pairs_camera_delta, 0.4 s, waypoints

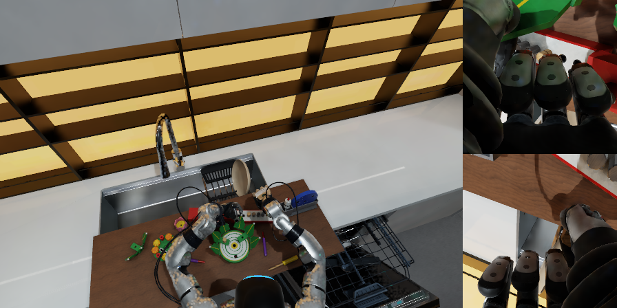R 130 206 1024, 10 60 79, 41 70 -58, 13, tips 15 -93 141, 11 -116 139, 12 -90 92, 28 -90 92, 44 -95 87. L 36 255 933, 61 78 14, 27 -38 89, 4, tips -4 104 130, -7 119 129, 0 97 84, 14 99 85, 28 102 82. Camera 1038, -1 -63 -78

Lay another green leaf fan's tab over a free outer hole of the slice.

R: position x=+0 y=+0 z=+0 rotation rx=-0.3 ry=-0.4 rz=+0.3 grip=-7 thumb thumb_x=+0 thumb_y=+1 thumb_z=+0 index index_x=+0 index_y=+0 index_z=+0 middle middle_x=+0 middle_y=+0 middle_z=+0 | L: position x=+4 y=+2 z=+7 rotation rx=+2.2 ry=-0.3 rz=+0.6 grip=-4 thumb thumb_x=+0 thumb_y=-1 thumb_z=+0 index index_x=+0 index_y=+0 index_z=+0
